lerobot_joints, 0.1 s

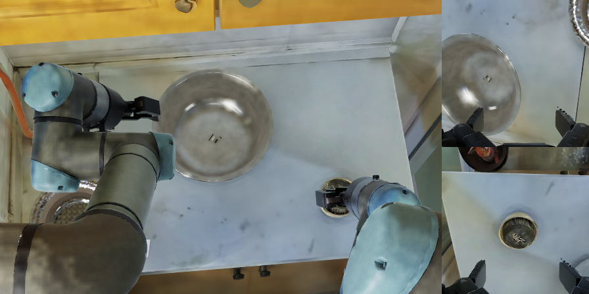R joints 67 -66 146 -191 -82 -21, 461 -217 157, 37 0 -93, 0 100 0, 88. L joints 83 -55 106 -154 -109 -8, 639 178 181, 16 -34 -93, 3 94 -34, 88. Camera 107 67 1465, 34 -4 -94, -11 -99 0
{"right_j1.pos": 67.3, "right_j2.pos": -66.1, "right_j3.pos": 145.6, "right_j4.pos": -190.5, "right_j5.pos": -82.1, "right_j6.pos": -20.6, "right_grip.pos": 100, "left_j1.pos": 82.7, "left_j2.pos": -54.9, "left_j3.pos": 106.4, "left_j4.pos": -154.4, "left_j5.pos": -109.3, "left_j6.pos": -8.2, "left_grip.pos": 100}

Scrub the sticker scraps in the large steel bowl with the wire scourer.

{"right_j1.pos": 67.1, "right_j2.pos": -67.6, "right_j3.pos": 145.9, "right_j4.pos": -189.2, "right_j5.pos": -82.1, "right_j6.pos": -20.7, "right_grip.pos": 100, "left_j1.pos": 82.7, "left_j2.pos": -54.9, "left_j3.pos": 106.4, "left_j4.pos": -154.4, "left_j5.pos": -109.3, "left_j6.pos": -8.2, "left_grip.pos": 100}
